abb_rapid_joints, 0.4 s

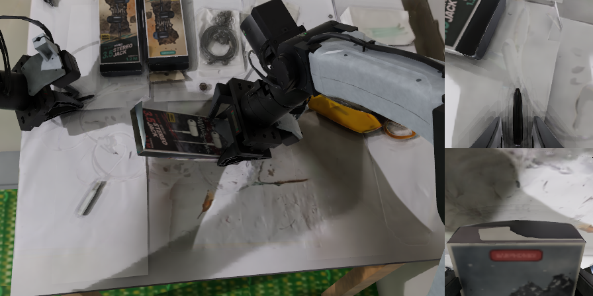R joints 28 113 75 -42 -33 110, 301 -42 56, -13 55 -82, -98 -20 2, 70. L joints 0 116 61 -14 41 61, 396 199 14, 26 -66 -70, -93 -37 0, 23. Camera 5 -2 713, 39 -6 -92, -3 -100 5
T_ROB_R: MoveAbsJ [28.5,113.2,75.1,-41.5,-33.2,110.1], vmax, fine, tool0;
T_ROB_R: g_MoveTo 70.2;
T_ROB_L: MoveAbsJ [0.3,115.9,61.0,-14.5,41.3,60.6], vmax, fine, tool0;
T_ROB_L: g_MoveTo 23.5;

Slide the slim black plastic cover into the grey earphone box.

T_ROB_R: g_MoveTo 65.8;
T_ROB_L: MoveAbsJ [0.3,116.1,61.1,-15.3,40.7,60.9], vmax, fine, tool0;
T_ROB_L: g_MoveTo 14.7;
